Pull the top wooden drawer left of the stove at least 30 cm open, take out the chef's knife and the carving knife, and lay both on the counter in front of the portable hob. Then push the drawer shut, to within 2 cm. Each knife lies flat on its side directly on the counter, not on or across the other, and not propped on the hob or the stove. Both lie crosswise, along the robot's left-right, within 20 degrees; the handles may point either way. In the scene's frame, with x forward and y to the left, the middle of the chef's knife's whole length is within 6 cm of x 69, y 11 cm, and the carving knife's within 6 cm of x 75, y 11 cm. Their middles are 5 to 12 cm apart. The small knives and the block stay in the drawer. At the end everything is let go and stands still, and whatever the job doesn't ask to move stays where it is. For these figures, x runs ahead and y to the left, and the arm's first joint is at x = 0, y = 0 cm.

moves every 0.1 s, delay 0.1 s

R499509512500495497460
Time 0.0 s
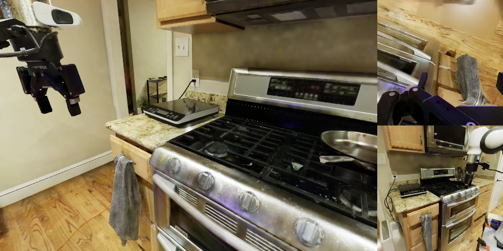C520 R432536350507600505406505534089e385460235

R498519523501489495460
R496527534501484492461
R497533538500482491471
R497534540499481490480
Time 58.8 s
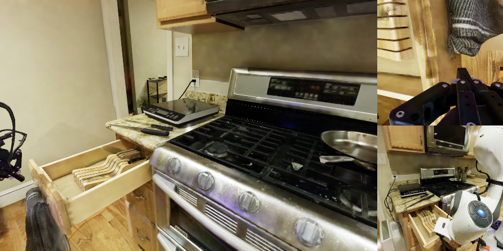C520 R366602382532589533435546440000e394449316

R533506537505501492500
R535503538505501491500
R541500544506501490500
R544499547507501490500
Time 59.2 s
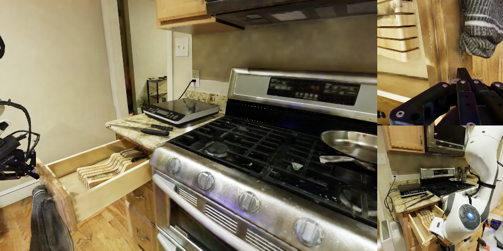C520 R372604390536586536437551441000e396452323

R545499548507501490500
R544499547507501490500
R544499546506502490500
R543499546506502490500
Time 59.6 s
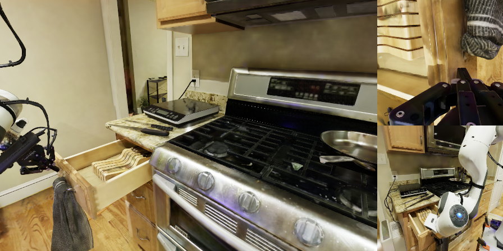C520 R382604402541581541441559445000e397455327

R543499545506502491500
R543499545506501491500
R543499546506501491500
R543499546506501491500
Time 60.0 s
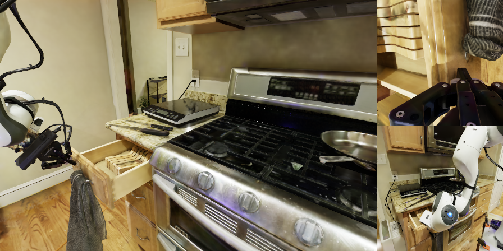C520 R392604414546576545444565448000e399458332

R543499546507501491500
R543499546507502491500
R543499546507502491500
R542499545506502491500
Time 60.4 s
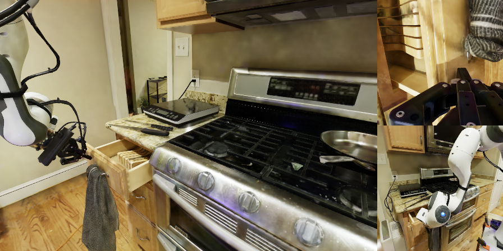C520 R401605426551570550449571452000e401462337

R542499545506501491500
R542499545506501491500
R541499544506501491500
R533499534505502493500
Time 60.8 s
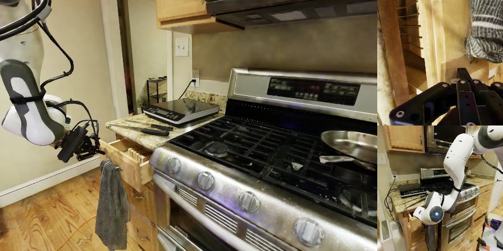C520 R411605437555564554454577456000e403467342

R530499530504502494500
R526499526503502495500
R524499524502501496500
R521499520502501496500
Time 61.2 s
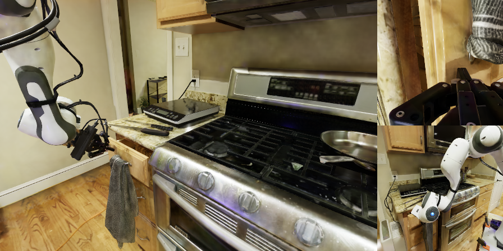C520 R418605445558560555456580460000e404471346

R520499518501501497500
R518499516500501497500
R517499515
R516499514
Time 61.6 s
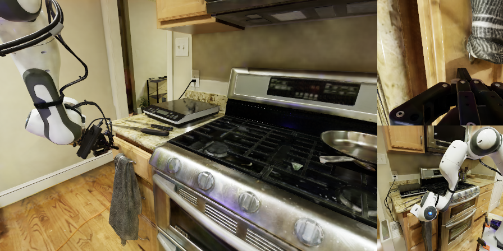C520 R421605449559558556456581462000e405473347

R515499513
R515499513499499497500
R515499512498499497500
R513499510498499498500
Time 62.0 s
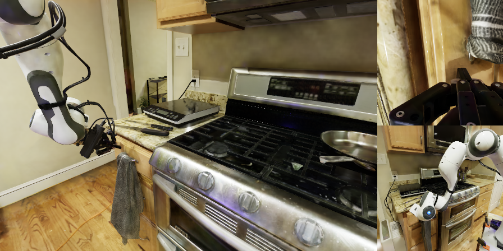C520 R423605451560557556456582463000e406474348

R511499508498499498500
R510499506498499498500
R509499505498499498500
R508499505498499498500
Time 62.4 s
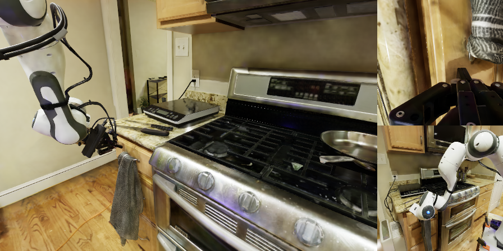C520 R424605452560557556456582463000e406475349

R508499505498499498500
R508499504
R507499503
R505499502
